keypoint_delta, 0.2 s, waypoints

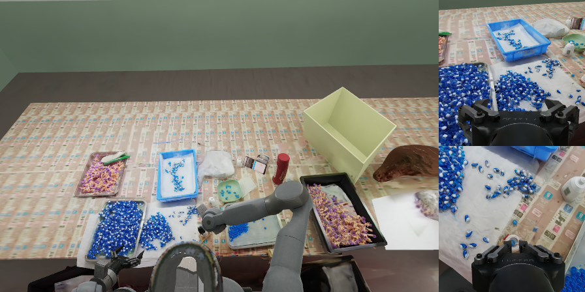R -85 1231 496, -18 95 25, 80 0 60, 13. L -402 1139 372, 21 59 78, 97 -2 -25, 102. Camera 1297, 0 75 66, 100 0 0

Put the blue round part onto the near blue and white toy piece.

R499498500504501502497501496
